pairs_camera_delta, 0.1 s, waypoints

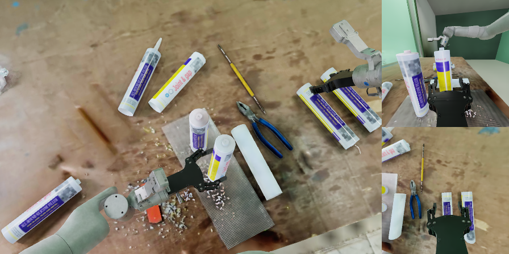R 366 -121 1042, -33 0 95, 82 -49 28, 70. L 60 96 950, 91 -41 6, 41 85 -32, 70. Camera 1048, 0 -36 -93

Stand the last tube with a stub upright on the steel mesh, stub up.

R: position x=+0 y=+0 z=+0 rotation rx=+0.1 ry=-0.4 rz=+0.4 grip=+1 | L: position x=-8 y=+3 z=-1 grip=+1
